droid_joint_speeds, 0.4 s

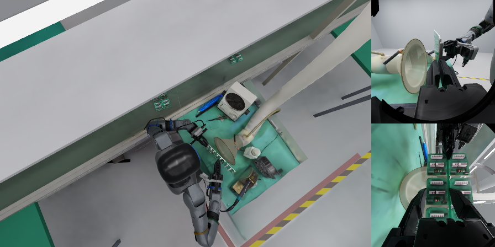R joints 21 -67 21 -35 -56 -11 -24, 185 -91 131, 62 77 -13, 2 15 99, 47. L joints 3 41 -17 -23 -36 -4 -51, 185 9 146, 19 -97 12, -98 -19 3, 3. Camera 43 7 1073, 11 18 -98, 85 -52 0

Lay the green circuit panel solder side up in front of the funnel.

[0.77, -0.47, -0.45, 0.07, 0.04, -0.05, -0.71, 0.42, 0.01, 0.01, 0.01, -0.02, 0.00, 0.01, 0.02, 1.00]
